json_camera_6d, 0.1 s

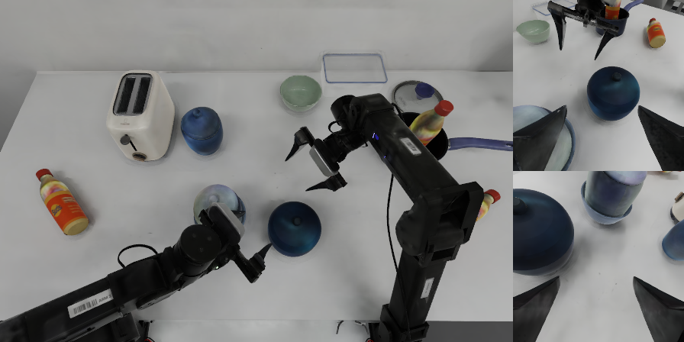R 109 6 717, -65 52 56, -55 -82 13, 88. L -6 125 596, 66 -21 72, 63 67 -38, 88. Camera 758, -1 -44 -90
{"right": {"position": [0.109, 0.006, 0.717], "rotation": [-0.527, 0.219, -0.821, -0.551, -0.824, 0.134], "gripper": 0.088}, "left": {"position": [-0.006, 0.125, 0.596], "rotation": [0.404, -0.709, -0.578, 0.632, 0.673, -0.385], "gripper": 0.088}}

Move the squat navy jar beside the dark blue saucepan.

{"right": {"position": [0.124, 0.016, 0.711], "rotation": [-0.531, 0.298, -0.793, -0.597, -0.795, 0.101], "gripper": 0.088}, "left": {"position": [0.000, 0.135, 0.597], "rotation": [0.291, -0.742, -0.604, 0.690, 0.599, -0.405], "gripper": 0.088}}
